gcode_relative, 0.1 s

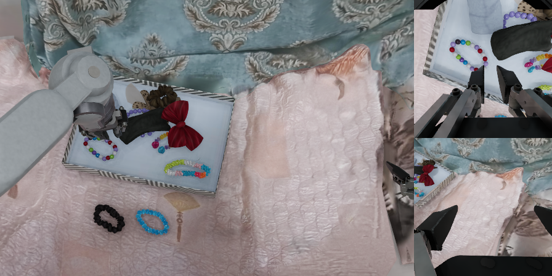R 413 -326 260, 77 22 -59, 28 -96 1, 98. L 590 195 86, 16 -2 -99, 9 -100 3, 20. Camera 120 58 1055, 41 -5 -91, -13 -99 0

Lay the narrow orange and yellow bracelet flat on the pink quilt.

T2 G91 G1 X-0.6 Y-6.6 Z0.4 A0.9 B-0.1 C-5.2 S20.3
